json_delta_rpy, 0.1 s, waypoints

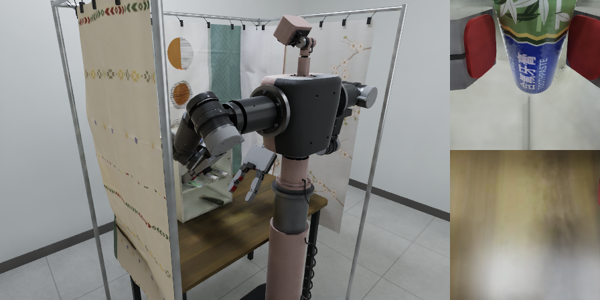R 298 9 124, 0 66 -75, 100 1 1, 106. L 488 186 187, 68 18 -71, -25 97 1, 37. Camera -596 848 805, 72 -60 -34, -64 -77 0

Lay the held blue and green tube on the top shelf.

{"right": {"position": {"x": -0.6, "y": 0.3, "z": 0.0}, "rotation": {"roll": -0.6, "pitch": 0.3, "yaw": -0.4}}, "left": {"position": {"x": -5.0, "y": -1.6, "z": 13.2}, "rotation": {"roll": 0.0, "pitch": 0.0, "yaw": -0.5}, "grip": 0.34}}
